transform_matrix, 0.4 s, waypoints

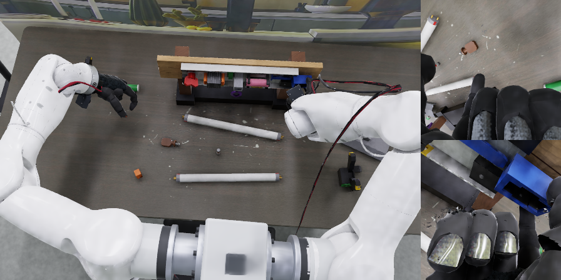R 531 -214 232, 97 -22 -1, 1 -2 100, 21, tips 7 -139 202, 6 -166 193, 2 -128 109, 15 -127 98, 24 -125 89. L 415 331 186, -67 -46 -59, 72 -17 -68, 49, tips -27 129 196, -17 186 192, -18 123 105, -6 123 92, 0 126 80. Camera -41 48 1253, 34 1 -94, 7 -100 1
right matrix: 0.225 0.008 0.974 0.531 0.974 -0.018 -0.225 -0.214 0.016 1.000 -0.012 0.232; gripper: 0.021; thumb: 0.007 -0.139 0.202; index: 0.006 -0.166 0.193; middle: 0.002 -0.128 0.109; ring: 0.015 -0.127 0.098; little: 0.024 -0.125 0.089
left matrix: -0.210 0.716 -0.665 0.415 0.871 -0.173 -0.460 0.331 -0.445 -0.676 -0.587 0.186; gripper: 0.049; thumb: -0.027 0.129 0.196; index: -0.017 0.186 0.192; middle: -0.018 0.123 0.105; ring: -0.006 0.123 0.092; little: 0.000 0.126 0.080

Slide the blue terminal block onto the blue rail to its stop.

right matrix: 0.222 0.010 0.975 0.529 0.975 -0.019 -0.222 -0.195 0.016 1.000 -0.014 0.232; gripper: 0.000; thumb: 0.006 -0.139 0.202
left matrix: -0.209 0.717 -0.665 0.415 0.871 -0.173 -0.460 0.331 -0.445 -0.675 -0.589 0.186; gripper: 0.050; thumb: -0.027 0.128 0.196; index: -0.016 0.185 0.192; ring: -0.006 0.123 0.093
